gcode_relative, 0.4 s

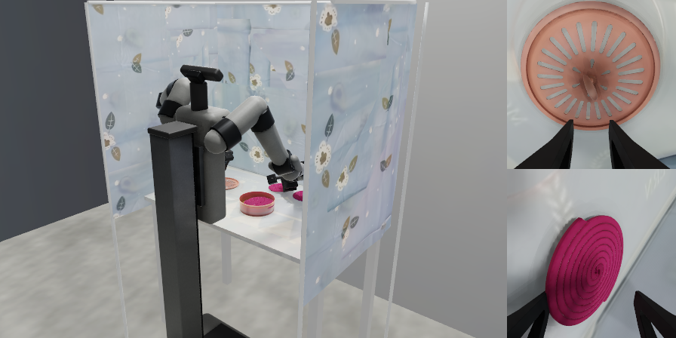R 565 48 41, 37 63 -68, 35 58 73, 69. L 456 352 83, 1 1 -100, -91 41 -1, 29. Camera -1073 -1116 852, 72 60 -34, 64 -77 0

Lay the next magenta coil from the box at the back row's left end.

T1 G91 G1 X-3.3 Y-3.8 Z-3.8 A-3.3 B1.8 C0.2 S69.9
T2 G91 G1 X0.8 Y-0.3 Z-13.2 A0.0 B0.2 C7.9 S29.6
